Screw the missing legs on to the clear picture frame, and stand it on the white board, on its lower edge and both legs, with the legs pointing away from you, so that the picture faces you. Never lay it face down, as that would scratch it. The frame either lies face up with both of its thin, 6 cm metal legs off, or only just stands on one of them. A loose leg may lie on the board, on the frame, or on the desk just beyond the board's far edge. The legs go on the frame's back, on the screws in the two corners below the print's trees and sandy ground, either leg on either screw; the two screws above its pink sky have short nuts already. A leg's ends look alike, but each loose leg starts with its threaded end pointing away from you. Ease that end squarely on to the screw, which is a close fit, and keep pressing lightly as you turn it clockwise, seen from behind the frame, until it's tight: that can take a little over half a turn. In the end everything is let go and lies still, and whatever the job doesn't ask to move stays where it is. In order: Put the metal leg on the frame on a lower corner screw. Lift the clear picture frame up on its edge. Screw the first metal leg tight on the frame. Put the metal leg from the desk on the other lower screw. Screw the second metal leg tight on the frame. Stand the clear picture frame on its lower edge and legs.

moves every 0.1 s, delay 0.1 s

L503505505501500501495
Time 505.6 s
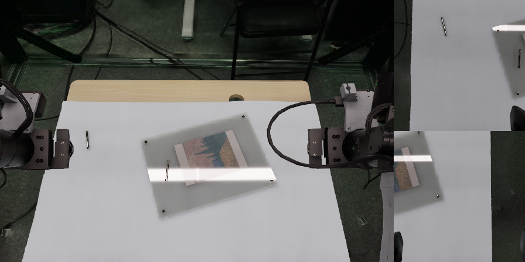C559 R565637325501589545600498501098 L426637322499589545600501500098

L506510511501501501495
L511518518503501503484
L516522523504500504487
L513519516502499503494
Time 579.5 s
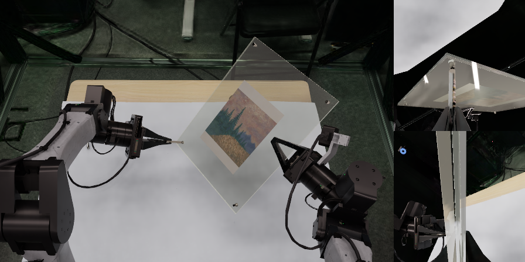C559 R541653338438509578555576535005 L482676347593537504518446582005

L500500499500500500540
L500500499500500500540
L500500499500500500529
R506500504501504498496 L500500499500500500507
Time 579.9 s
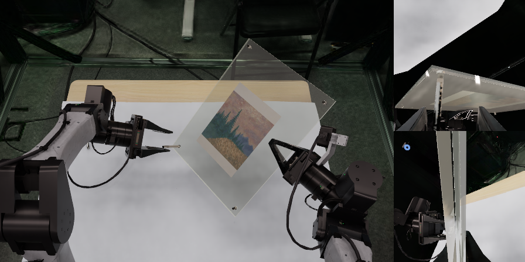C559 R540653336434508575552576538005 L482676347593537504518446582046

R507501505501505498496
R507501505501505498496
R507500505501505498496
R507501505501505498496
R507501505501505498496
R507501505501505498496
R507501505501505498496
R507501505501505498496
R507501505501505499496 L501499500499495504500
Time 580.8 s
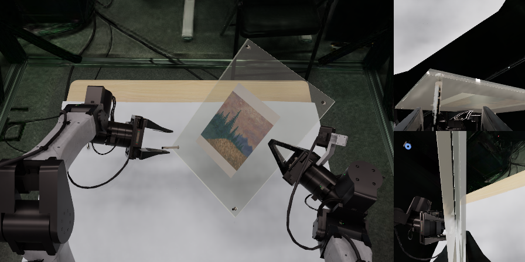C559 R540653336434508575553576538005 L482677347593537504518446583049

R506500504501504499496 L501500500498490508500
R504501503500503499496 L502497498494485512500
R503502502 L502493498492482513500
R502502501 L501495500490481514500
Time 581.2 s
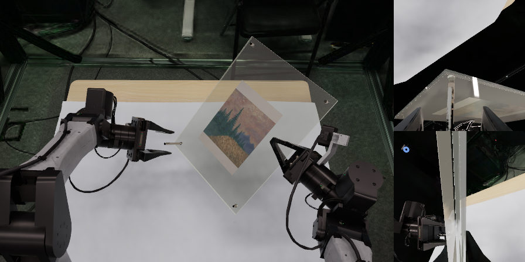C559 R541652337436508577554575537005 L483677347588545514514446583049

R502502501 L499500501489480514500
R502502501 L498502502491479515500
R502502501 L497502503492479515500
R502502501 L497500503493479515500
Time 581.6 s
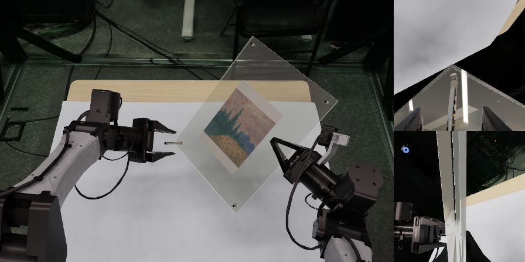C559 R541652337437508577554575537005 L485677346578558523506456590049

R502501501 L496500505494478515500
L495500505495478515500
L494500505495478515500
L493499504497483511500
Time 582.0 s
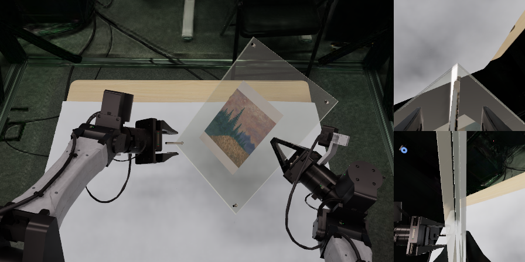C559 R541653337437509577555575536005 L486678346564570531496462592049

L492497505499488507500
L492494505501493504500
L495493503501496503500
L496492502501497502500
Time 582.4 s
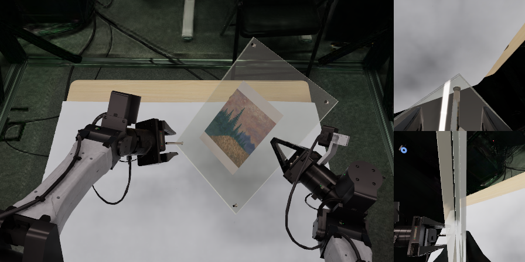C559 R541653337437509577555575536005 L484680347557575534490465593049

L497492502
L498491503
L499491502
L499490502
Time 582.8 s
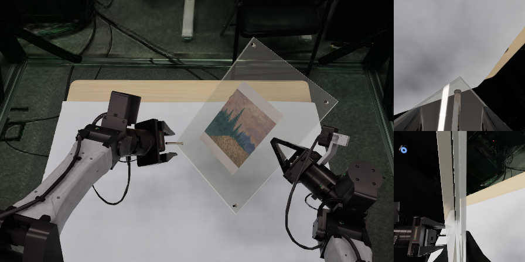C559 R541653337437509577555575536005 L484680347557575534490465593049

L499491502
L499490502
L499490502
L499490502
L499490502
L499490502
L500490503
L500492503
L500493504
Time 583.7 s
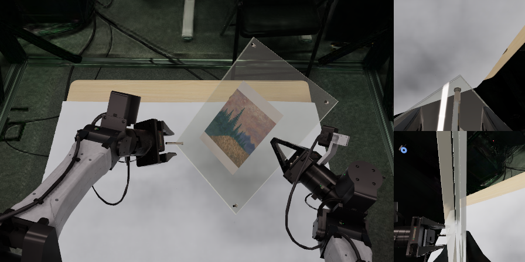C559 R541653337437509577555575536005 L484679347556575535489464593049

L500495503
L500496502
L500497502
L500497502
L500497502
L500497502
L500497502
L500498501
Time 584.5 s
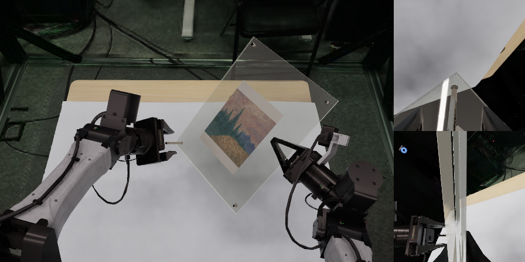C559 R541653337437509577555575536005 L484678347556575536489464593049

hold
hold
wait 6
L502500501500500500490
L504500500500501500490
